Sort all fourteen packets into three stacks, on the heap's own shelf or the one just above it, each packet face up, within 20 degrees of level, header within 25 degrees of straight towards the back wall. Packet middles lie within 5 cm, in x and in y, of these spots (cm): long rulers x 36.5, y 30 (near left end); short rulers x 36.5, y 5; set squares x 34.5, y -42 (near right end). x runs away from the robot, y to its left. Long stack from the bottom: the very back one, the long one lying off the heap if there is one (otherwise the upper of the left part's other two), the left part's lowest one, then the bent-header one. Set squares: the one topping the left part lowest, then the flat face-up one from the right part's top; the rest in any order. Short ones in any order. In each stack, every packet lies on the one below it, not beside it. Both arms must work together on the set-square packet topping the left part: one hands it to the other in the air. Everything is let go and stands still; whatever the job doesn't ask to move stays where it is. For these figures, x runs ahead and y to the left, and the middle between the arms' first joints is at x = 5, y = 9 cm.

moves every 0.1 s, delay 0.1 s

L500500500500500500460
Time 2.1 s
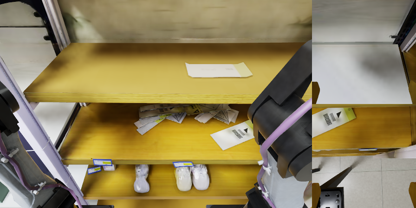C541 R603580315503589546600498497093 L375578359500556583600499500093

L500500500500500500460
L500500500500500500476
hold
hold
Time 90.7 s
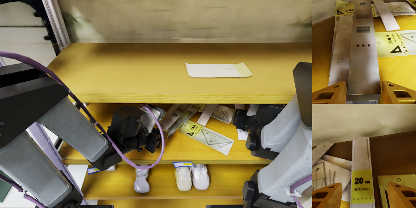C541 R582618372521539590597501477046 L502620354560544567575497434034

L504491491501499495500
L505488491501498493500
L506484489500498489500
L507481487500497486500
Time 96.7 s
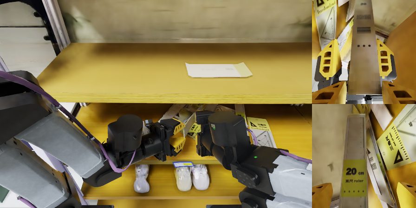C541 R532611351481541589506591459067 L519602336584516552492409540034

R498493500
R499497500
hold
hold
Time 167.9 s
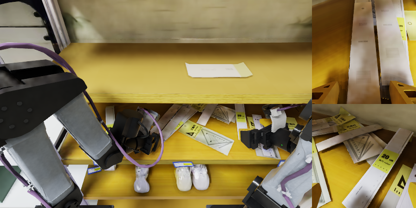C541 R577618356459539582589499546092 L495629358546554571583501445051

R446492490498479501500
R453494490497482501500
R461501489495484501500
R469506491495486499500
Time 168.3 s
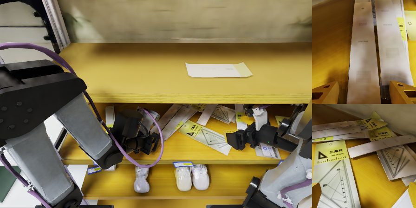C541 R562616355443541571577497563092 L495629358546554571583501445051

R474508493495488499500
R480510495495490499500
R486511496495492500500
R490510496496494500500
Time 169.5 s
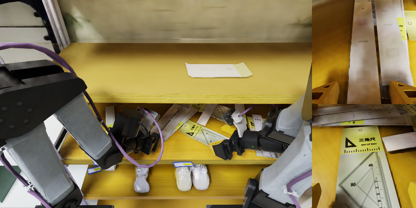C541 R550627352432550553563505577092 L495629358546554571583501445051

R501493504503498500500
R501493504503498500500
R501493504
R500494503
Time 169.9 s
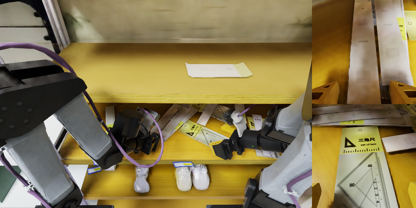C541 R551626352432550553563502578092 L495629358546554571583501445051

R499496500
R498498498
R497498498
R498498498
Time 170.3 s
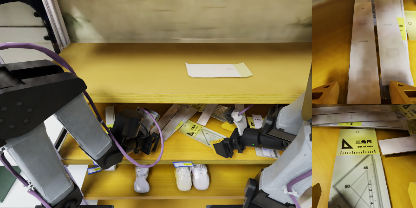C541 R551626353432550553562500579092 L495629358546554571583501445051

R498498499
R499498499
hold
hold
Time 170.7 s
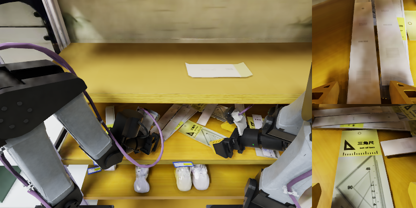C541 R550625353431549553562501579092 L495629358546554571583501445051

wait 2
R495500504 L500501499
R489501507 L500502499
R487504508
R489507508
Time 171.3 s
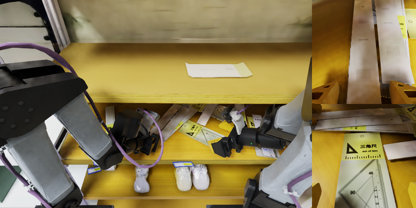C541 R548625353429549551560503580092 L494629358545555570583502445051

R494509506499504498500 L502498501
R498512504499505498500 L502498501
R502515503499505497500 L502498501
R503516501498504497500 L502499501
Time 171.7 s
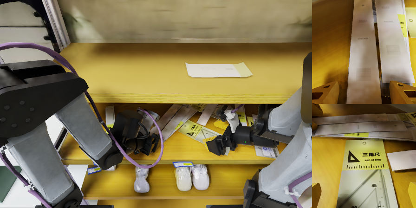C541 R545625355428547552560503580092 L494629358545555570583502445051

R503515501499503497500 L502499501
R503514500499503497500 L501499500
R502514499499503497500 L501498500
R502514499499503497500
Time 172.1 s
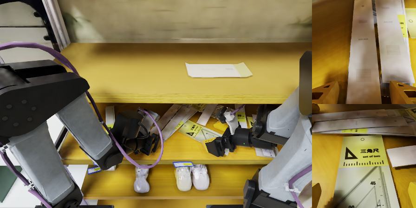C541 R545628355429547552560503580092 L495629358545555570583501445051

R502512499499503497500
R502510499499503497500
R502508499499502497500
R502508498499502497500
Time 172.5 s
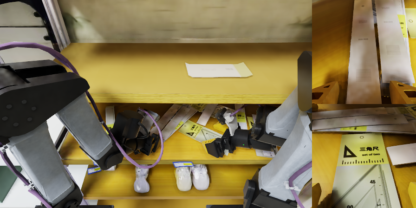C541 R545629356429547552561503579092 L495629358545555570583501445051

R502508498498502497500
R501508498498502497500
R501507498498502497500
R501506498499502498500
R501503500
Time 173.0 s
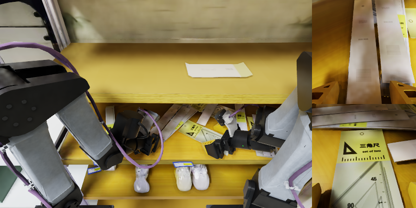C541 R545630355430549553562503579092 L495629358545555570583501445051

hold
hold
hold
hold
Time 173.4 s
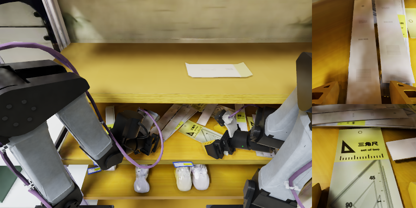C541 R546631355431549554562502578092 L495629358545555570583501445051

hold
hold
hold
hold
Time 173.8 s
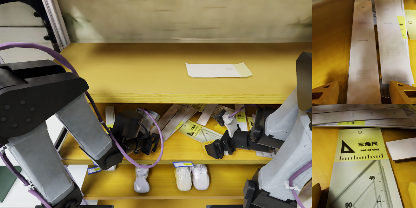C541 R546631356432549554562502578092 L495629358546554570583501445051

hold
R500501499
R500502499
R500503499
R500504499
R500504498 L500500500500500500477
R500503497 L500499500500500500477
R500503497 L500499500500500500488
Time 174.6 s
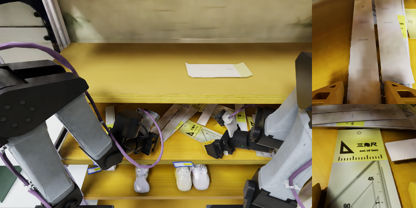C541 R546631356431548554562501578092 L495629358545555570583501445037

R500503497 L500500500500500500495
R499503497 L500500501500500500494
R500503497 L500500501500500500494
R500503497 L501500501500500500504
R500503498
R500503498 L500494500501500499500
R500503498 L500490500503500498500
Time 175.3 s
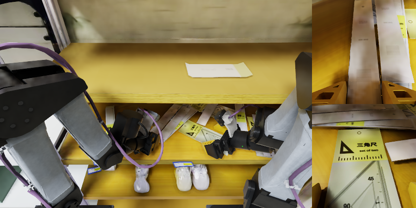C541 R546631356431548554562501578092 L494629358545555570583501445034

R500502498 L500487499504500497500
R500503498 L499491498503500498500
R500503498 L498494497502500499500
R500502498 L497494497502500499500
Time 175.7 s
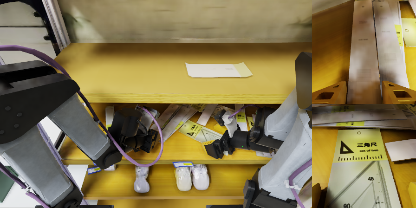C541 R546631356431548554562501578092 L495625358547551572583501445034

R500503498 L496493497503500499500
R500503498 L495494496502500499500
R500503498 L496496496502500499500
R500502498 L497498496
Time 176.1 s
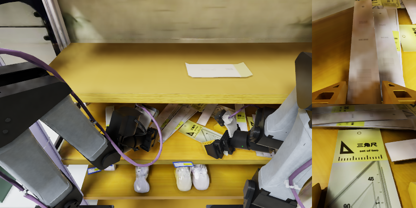C541 R546631356431548554562501578092 L495623358548548573583501445034

R500502498 L497501496
R500502498 L497501497
R500502498 L498500498
R500502498 L498500498
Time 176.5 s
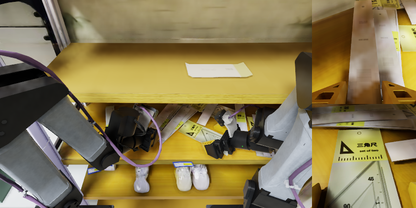C541 R546631356431548554562501578092 L495622358548548573583501445034

R500502498 L498500498
R500502498 L498500498
R500502498 L500498500
R500502498 L501496501
R500502498 L501496502
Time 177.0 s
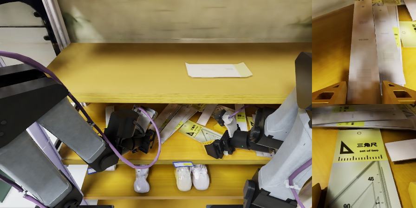C541 R546631356431548554562501578092 L494623357548549573583501445034

R500502498 L501496502
R500502498 L500498501
R500502498
R500502498
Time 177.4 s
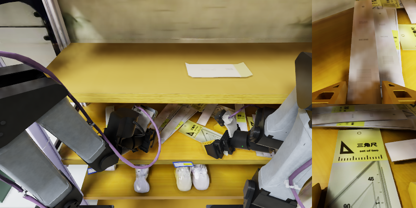C541 R546631356431548554562501578092 L494622357548548574583501445034

R500502498
R500502498
R500502498
R500501498
R500500498
R500500498
R500501498
R500501498
R500500498
R500500498498500499474
R500501498498500499474
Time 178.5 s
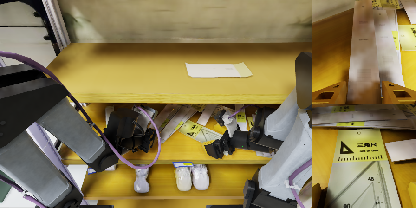C541 R546631356431548554562501578087 L494622357548547574583501445034

R500500498498500499486
R500500498498500499492
R500500498498500499492
R500501498498500499492
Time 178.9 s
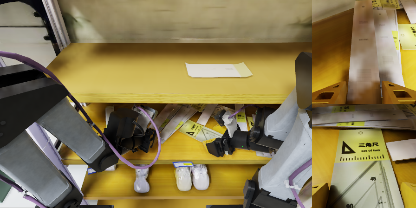C541 R545631356431548554562501578075 L494622357548547574583501445034

hold
R500501498
R500498498
R500495498
R503494493498503499490
R505493489499506500490
R505493491500506500490
R504487497502504502490
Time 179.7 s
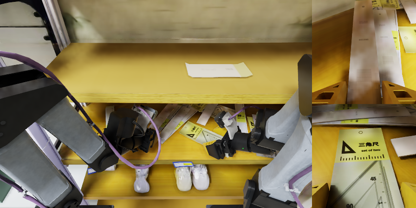C541 R545631353433550554564502577075 L494622357548547574583501445034

R503481503504502504490
R503475505507502506490
R502470507509501507490
R501471508510500506490
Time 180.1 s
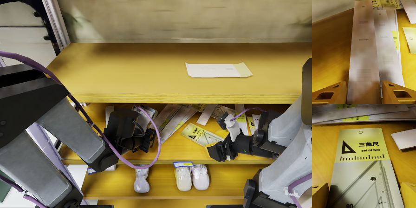C541 R546630351434551556567505574075 L494622357548547574583501445034

R499474509511498506490
R498477509510498505490
R498478508510497504490
R499479508509497504490
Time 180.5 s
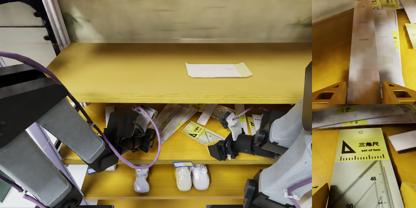C541 R547629350434549557568506573075 L494622357548547574583501445034

R499478509510497504490
R499480509510497503490
R500483508508498502490
R501487508507499501490
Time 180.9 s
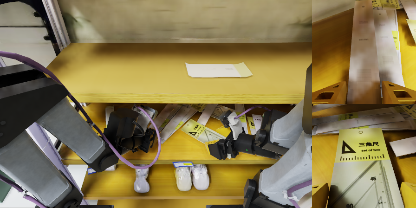C541 R546626351432545557567506574075 L494622357548547574583501445034

R502491507505499500490
R502495506503500499490
R502498504
R501501502
